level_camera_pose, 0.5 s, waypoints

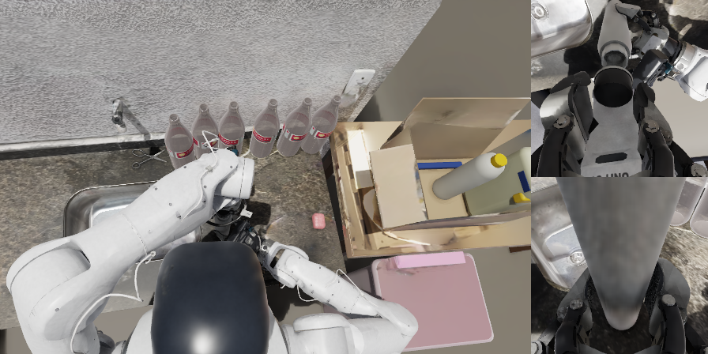R 5 1092 230, -83 19 52, 53 -1 85, 50. L 7 880 224, 0 100 0, 100 0 -9, 37. Camera 1194, 12 94 33, 99 -13 0
R501773307417519552553499585050 L502720306500600500600500491037

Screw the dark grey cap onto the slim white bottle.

R501773307417519552553499585010 L502726306500600500600500491000
